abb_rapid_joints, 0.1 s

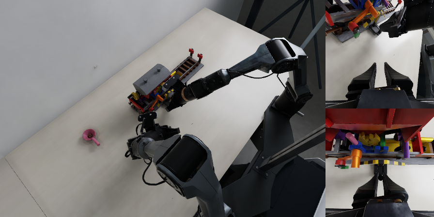R joints 49 127 -86 -36 40 75, 390 3 48, 51 -2 -86, -4 -100 0, 13. L joints 0 115 -52 -66 52 93, 317 136 57, 6 -72 -69, -69 -53 50, 22. Camera 103 413 797, 34 -40 -85, -76 -65 0
T_ROB_R: MoveAbsJ [48.8,127.2,-85.8,-36.1,40.2,75.5], vmax, fine, tool0;
T_ROB_R: g_MoveTo 12.7;
T_ROB_L: MoveAbsJ [0.0,115.3,-51.7,-66.2,52.4,92.9], vmax, fine, tool0;
T_ROB_L: g_MoveTo 21.8;

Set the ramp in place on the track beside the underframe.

T_ROB_R: MoveAbsJ [48.8,127.3,-86.0,-35.9,40.4,75.3], vmax, fine, tool0;
T_ROB_R: g_MoveTo 25.8;
T_ROB_L: g_MoveTo 21.9;
